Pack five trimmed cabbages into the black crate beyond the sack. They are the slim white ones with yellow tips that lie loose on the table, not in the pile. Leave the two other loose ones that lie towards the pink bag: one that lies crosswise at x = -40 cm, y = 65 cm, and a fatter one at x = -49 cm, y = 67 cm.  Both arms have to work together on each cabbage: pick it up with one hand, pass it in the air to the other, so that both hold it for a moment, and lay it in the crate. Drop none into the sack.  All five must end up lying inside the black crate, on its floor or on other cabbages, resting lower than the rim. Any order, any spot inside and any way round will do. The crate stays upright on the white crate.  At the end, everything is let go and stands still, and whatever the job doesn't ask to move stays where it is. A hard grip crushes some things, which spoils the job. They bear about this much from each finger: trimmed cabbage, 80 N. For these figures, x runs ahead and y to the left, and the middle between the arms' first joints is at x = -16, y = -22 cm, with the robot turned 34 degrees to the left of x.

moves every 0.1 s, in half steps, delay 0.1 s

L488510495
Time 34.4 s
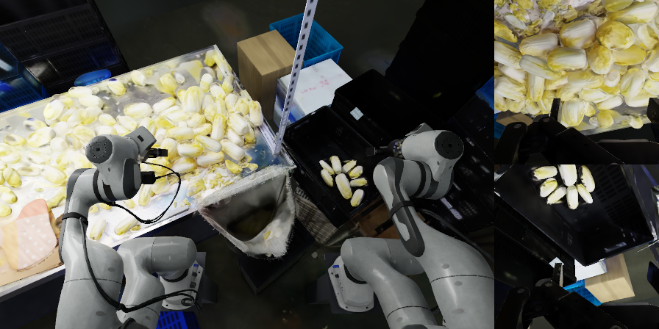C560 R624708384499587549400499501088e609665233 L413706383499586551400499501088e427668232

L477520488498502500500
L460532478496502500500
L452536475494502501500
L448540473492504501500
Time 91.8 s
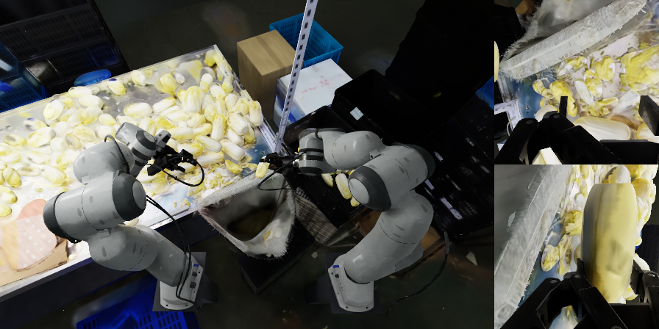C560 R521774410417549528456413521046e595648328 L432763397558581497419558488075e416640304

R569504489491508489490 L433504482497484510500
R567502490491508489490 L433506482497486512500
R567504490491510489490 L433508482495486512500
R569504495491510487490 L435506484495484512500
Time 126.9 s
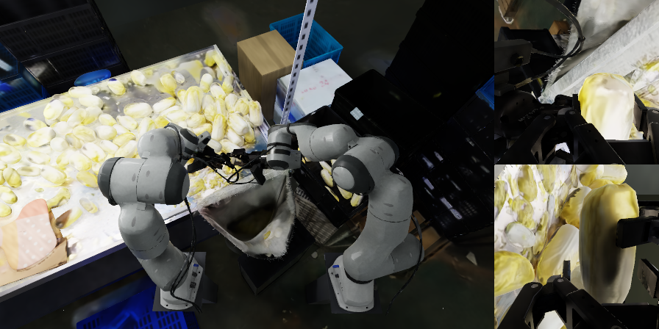C560 R476771415408532520468405507069e587662346 L479772402570570485432572515052e439645324

R500500500500500500460
R500500500500500500460
R500500500500500500460
R500500500500500500460
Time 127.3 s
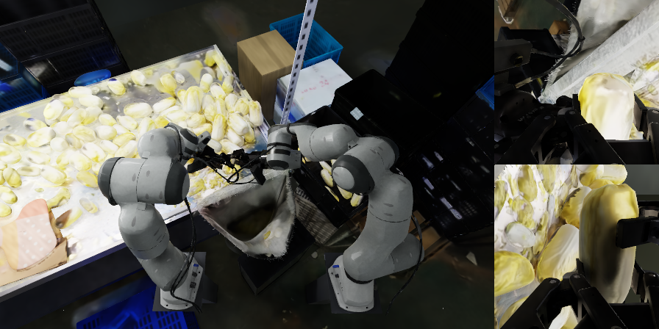C560 R476771415408533520468405507046e587662346 L479772403570570485432571515052e439645324

R498500500500500500460
R498500500500500500460
hold
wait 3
L500498498498500500523
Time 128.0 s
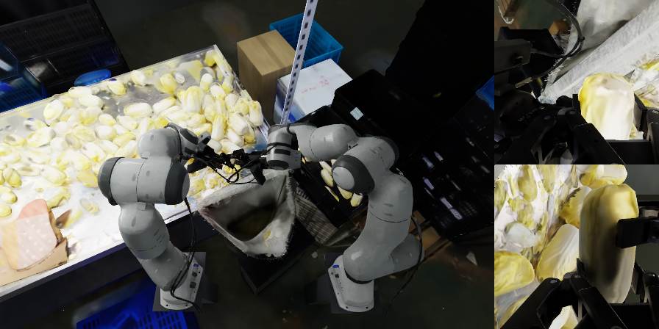C560 R476771415408533520468405507046e587662346 L479772403570570485432571515052e439645324

L500498498498500500523
L488486501500500500523
L473476505500500500517
R518502502 L457460506500500500508
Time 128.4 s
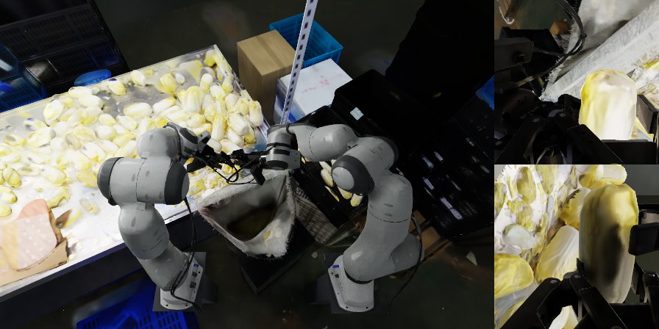C560 R476771415408533520468405507046e587662346 L477770403570570485432572514074e437644323

R532502499 L449452507
R555502493 L447450507
R565500488 L449450505
R570502487500496496490 L451454505
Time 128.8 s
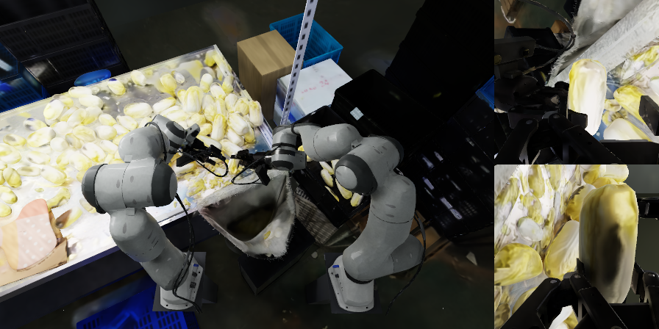C560 R485772414408533521468406508046e590660345 L467759406570570486432572515075e431643319

R568502486503492494490 L453454506
R565500488501490490490 L459462504
R568502486501488490490 L466468503
R570502487501488488490 L478480502
